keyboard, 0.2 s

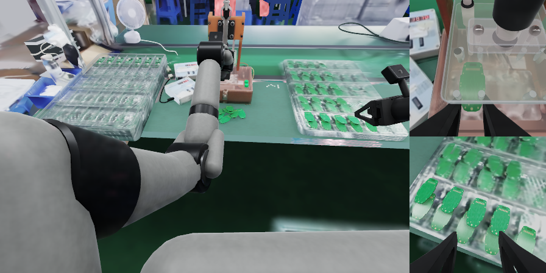R 456 389 455, -20 69 70, 97 1 26, 43. L 31 371 667, 10 62 78, 99 0 -12, 22. Base. Camera 483, -2 72 69, 100 3 0

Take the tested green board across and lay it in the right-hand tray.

R> a20 r5 w5 i1 q7 L> a3 r2 s12 i2 x11
